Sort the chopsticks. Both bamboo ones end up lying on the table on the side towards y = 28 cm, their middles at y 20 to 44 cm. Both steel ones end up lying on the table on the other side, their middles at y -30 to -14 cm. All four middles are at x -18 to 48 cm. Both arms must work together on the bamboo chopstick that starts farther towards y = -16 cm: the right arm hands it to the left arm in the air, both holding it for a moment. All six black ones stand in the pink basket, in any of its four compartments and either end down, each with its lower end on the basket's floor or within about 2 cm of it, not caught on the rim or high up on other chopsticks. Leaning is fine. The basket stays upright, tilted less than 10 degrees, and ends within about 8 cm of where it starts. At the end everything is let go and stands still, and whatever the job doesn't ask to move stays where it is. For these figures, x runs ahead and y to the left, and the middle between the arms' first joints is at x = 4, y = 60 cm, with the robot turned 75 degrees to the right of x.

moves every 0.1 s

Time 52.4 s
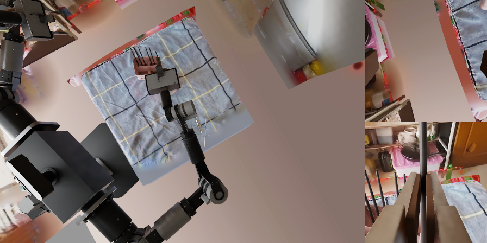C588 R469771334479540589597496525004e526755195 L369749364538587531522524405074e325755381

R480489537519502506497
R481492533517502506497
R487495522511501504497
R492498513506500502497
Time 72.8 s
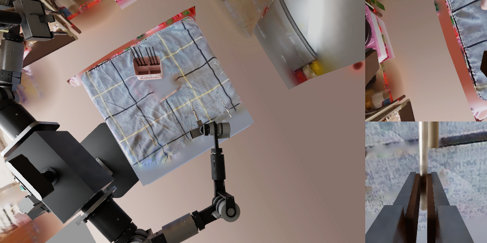C588 R526846252500600500592500539004e542761171 L369749364538587531522524405074e325755381

R522485512501497498496
R532490517502497497496
R541495521502496496496
R547499524502495496496
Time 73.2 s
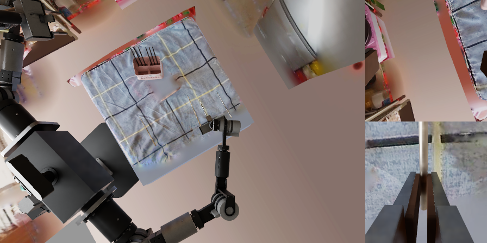C588 R542842261505600503589494545004e540759175 L369749364538587531522524405074e325755381

R546502524502496496496
R545503523502496496496
R535506518501497497496
R525510513501498498496
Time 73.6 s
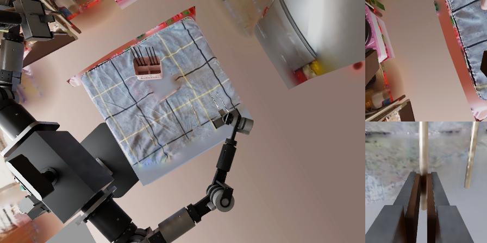C588 R560844270511599506586488549004e535759183 L369749364538587531522524405074e325755381

R514512508
R506514503500499499496
R502511501
R500507500
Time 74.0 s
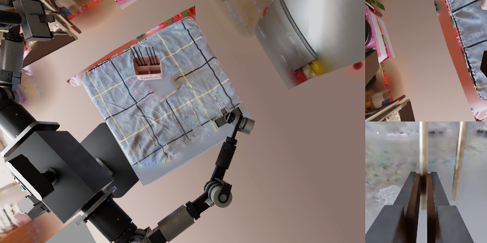C588 R562849271512599507585486550004e533762186 L369749364538587531522524405074e325755381

R500504500500500500514
R500501500500500500512
hold
hold
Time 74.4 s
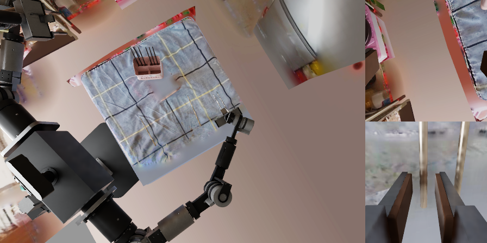C588 R562849271512599507585486550016e533762186 L369749364538587531522524405074e325755381

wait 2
R499496500
R499491500
R491486499500501501500
R482484499499502502500
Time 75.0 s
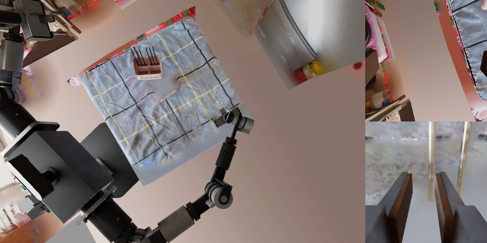C588 R559845271511599506586488550016e534760185 L369749364538587531522524405074e325755381

R468489498499503503500
R455495497499503503500
R450500495498503504500
R445503495498504505500
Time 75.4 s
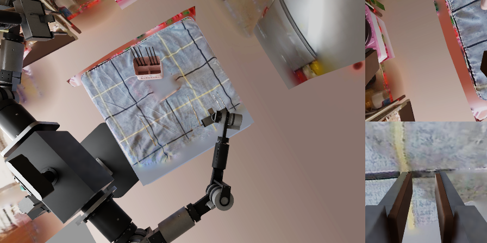C588 R539843269505600503589494545016e535760184 L369749364538587531522524405074e325755381

R448503496498504504500
R452503496498503504500
R467502497498502503500
R481501499
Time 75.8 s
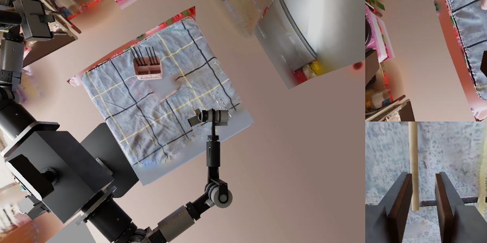C588 R523844268500600500591500541016e534761185 L369749364538587531522524405074e325755381

R491501500
hold
hold
hold
R500504499
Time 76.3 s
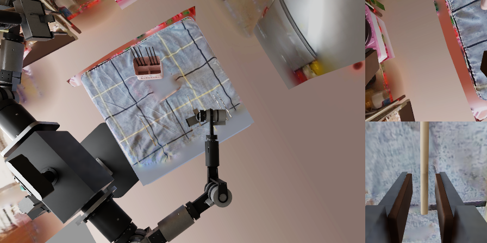C588 R520845268500600500591500541016e533762185 L369749364538587531522524405074e325755381

R501508498
R501509498
R501510498
R501508498
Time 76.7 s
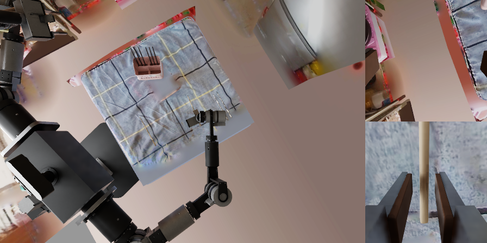C588 R521848267500600500591500541016e534764185 L369749364538587531522524405074e325755381

R500506499
R500504500
R500502500
R500501500500500501484
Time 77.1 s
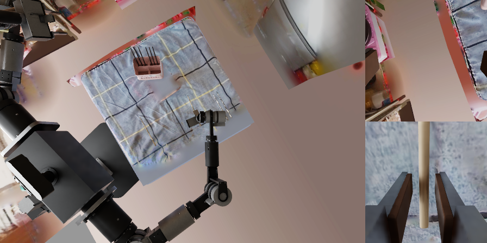C588 R521850267500600500591500541010e534764185 L369749364538587531522524405074e325755381

R500501500500500501484
R500501500500500500495
R500500500500500500495
R500500500500500500495
hold
R500498500 L506504494500502501460
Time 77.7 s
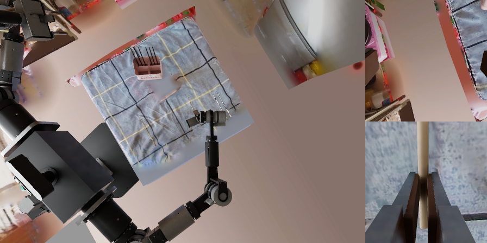C588 R521850267500600500591500541005e534764184 L370749363538587531521524405063e325755381

R500495500 L511509488499504501460
R499489500 L522518475499509502474e500502500
R498484499 L532525464499513503487e506503498
R493481497 L534527462499514504495
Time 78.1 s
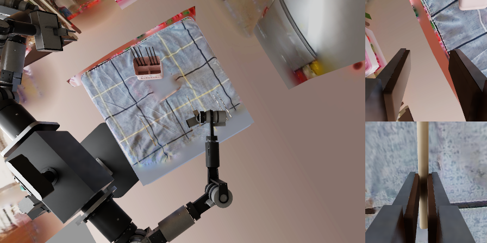C588 R519845266500600500591501541005e534762184 L381758351540589523505523403027e329757379

R489480495 L537529458498515504500
R482482491500499500495 L537530457498515504500
R476483488500498500495 L537531458498515504500
R471485485501497500495 L537530458498515504500
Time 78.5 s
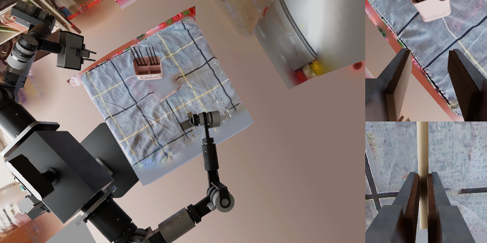C588 R510837261499600500590501543005e536758182 L398771332538592511481519404026e344765372

R467486483 L537530458498515504500
R465487482500498500495 L537530457498515504500
R464487481500497500495 L537530457498515504500
R464487481500497500495 L537530458499515504500
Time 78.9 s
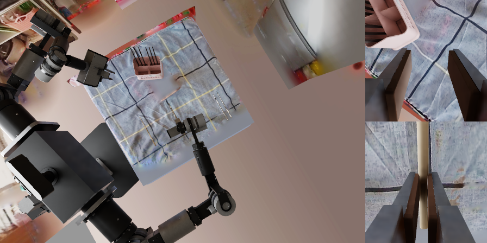C588 R494831253499600500589501546005e537755181 L415784313534594500458515410026e357773362

R464487482 L536530458499515504500e529519471
R464487482500498500495 L536530457498515504500e527518470
R465487482500497500495 L537531456498515504500
R470489485500497499495 L537530458498515504500
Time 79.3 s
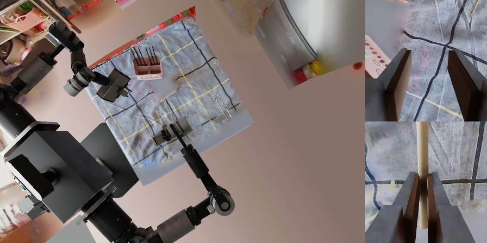C588 R479826245500600500587501549005e536752183 L432797295528596489437510423026e369779350

R475491488 L536529458498515504500
R483494492 L536530458498515504500
R491496495 L536530458498515504500
R496498498 L533527461499514504500
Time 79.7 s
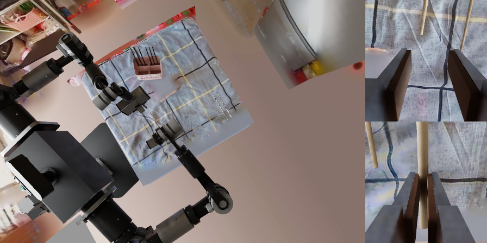C588 R473824241500600500587500550005e534750185 L449810276518596481421503439026e379780337

L531525464499513503500
L521517475499509502500
L511509486500505502500
L506504493
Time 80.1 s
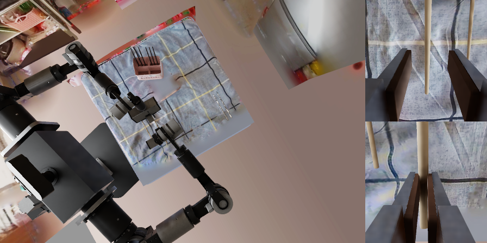C588 R473824241500600500586500550005e534750185 L457817267513597478414500449026e385779327

L501501498e501504496
Le499505498
hold
hold
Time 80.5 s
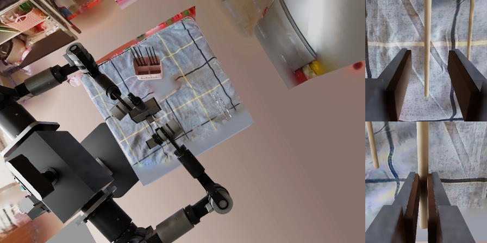C588 R472824241500600500586500550005e534750185 L457817267513597478414500449026e385780326

hold
L501502500500500500489
L501504499500500500489
L501509498
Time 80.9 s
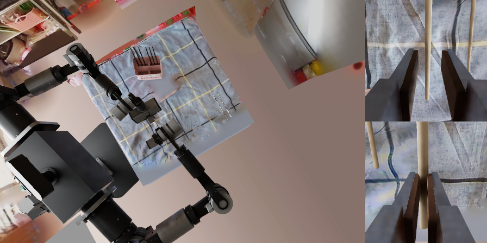C588 R472824241500600500586500550005e534750185 L458818266513597478414500449016e385781325

L502513497
L502513497
L502512497499500499500e498515494
L501509498e498514493
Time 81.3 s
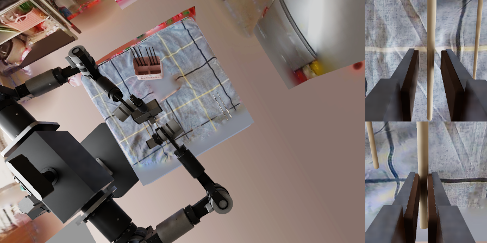C588 R472824241500600500586500550005e534750185 L459823265514596477414500449016e384785324

L500506498
L500502499500501500484
L500501500500501500484
hold
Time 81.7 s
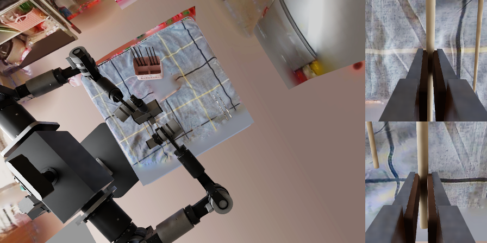C588 R472824241500600500587500550005e534750185 L459824265514596477413500450003e384786323

hold
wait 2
R500500500500499500515
R500500500500499500515
R500500500500500500506
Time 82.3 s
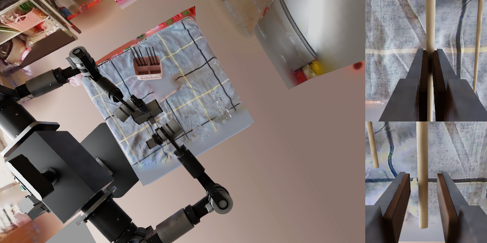C588 R472824241500600500586500551019e534750185 L459825265514596477413500450003e384786323

hold
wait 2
R501497498
R502493497
R506487491 L493504498
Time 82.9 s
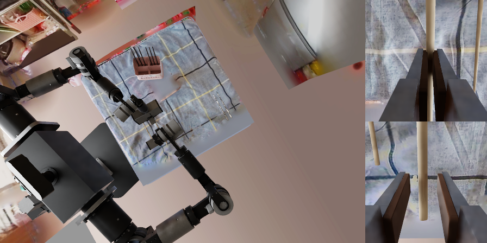C588 R473822241500600500586500551019e534749184 L459825265514596477413500450003e384786323

R509482484 L487508496
R511483481 L475516491501499501497
R513485480 L464524487e484536499
R510490485 L461527486e480541498
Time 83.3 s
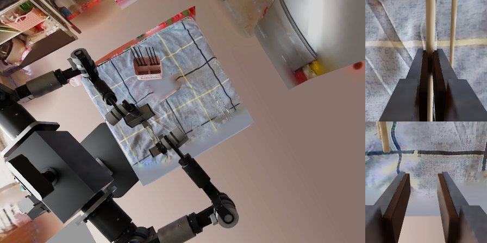C588 R478814232500600500586500551019e539744176 L446833260513597478414500449003e379798324

R506495490 L460527485
R503498495 L468526489
L476525492
L485522495e485525492
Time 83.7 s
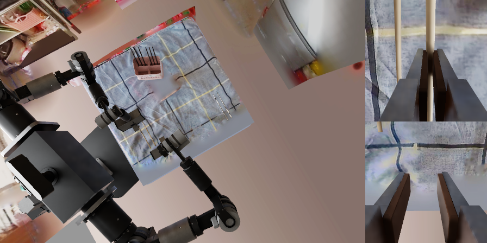C588 R479814230500600500586500551019e540743174 L433844256513597478414500449003e371810324

L493519498e488523489
L497512498
L499507499
L499503500500499500515
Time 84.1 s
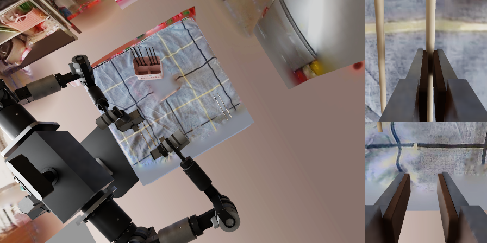C588 R479814230500600500586500551019e540743174 L432849255513597478414500449008e368815321

L500501500500499500515e497509490
L500500500500500500506e498508490
hold
hold
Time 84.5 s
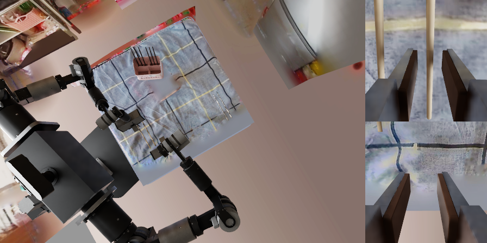C588 R479814230500600500586500551019e540743174 L432849256513597478414500449017e367817319

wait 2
L500496501
L500492501
L497481502
L494471504
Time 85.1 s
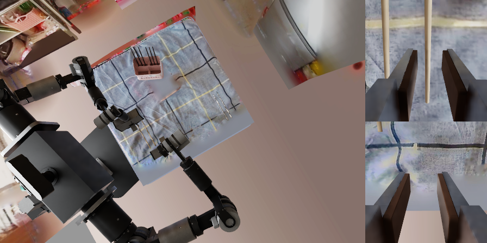C588 R479814230500600500586500551019e540743174 L431843257513597478414500449018e369815319

L490464507
L485458508
L481454509
L479452510
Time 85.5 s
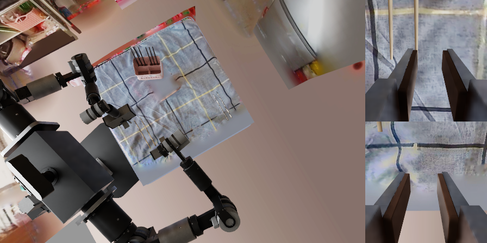C588 R479814230500600500586500551019e540743174 L423824261513597478414500449018e373809321

L481457509
L483462507e510475512
L488474505e507478514
L494485505
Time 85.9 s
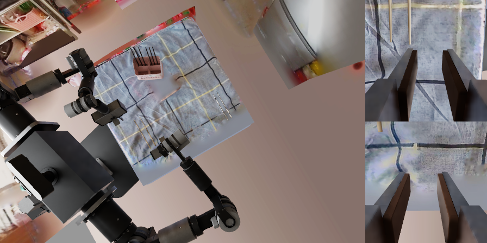C588 R479814230500600500586500551019e540743174 L416810263513597478414500449018e376801324

L497493501
hold
hold
hold
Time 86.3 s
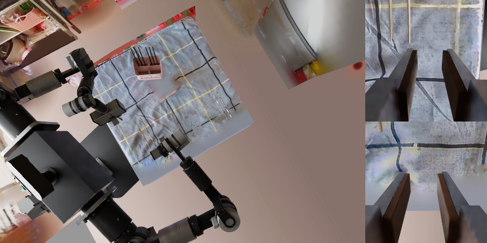C588 R479814230500600500586500551019e540743174 L416809263513597478414500449018e377800324

hold
hold
hold
hold
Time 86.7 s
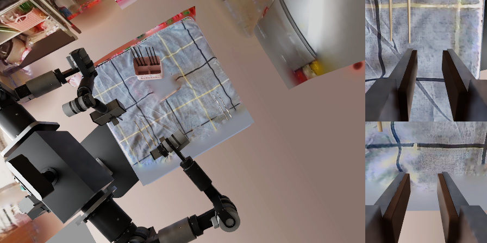C588 R479814230500600500586500551019e540743174 L416809263513597478414500449018e377800324

hold
hold
hold
hold
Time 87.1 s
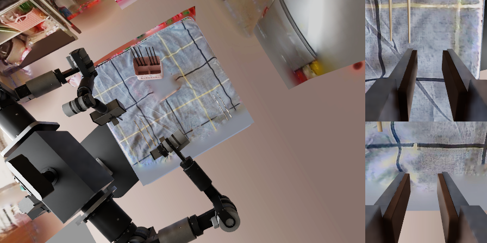C588 R479814230500600500586500551019e540743174 L416809263513597478414500449018e377800324

hold
hold
hold
hold
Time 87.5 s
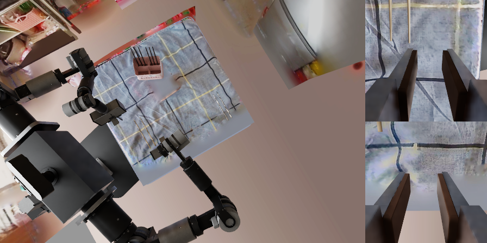C588 R479814230500600500586500551019e540743174 L416809263513597478414500449018e377800324

done
